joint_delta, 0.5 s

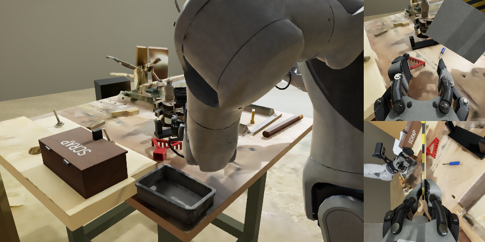R joints -81 -60 70 -130 -16 13 59, 330 2 158, 31 87 -39, 51 -50 -70, 4. L joints 58 -1 -10 -123 30 11 36, 354 235 119, 80 -57 -18, -58 -82 0, 56. Camera -155 789 427, 64 -67 -37, -73 -69 0

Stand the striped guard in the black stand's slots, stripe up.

R790473396622467477659496 L500500500500500500500499
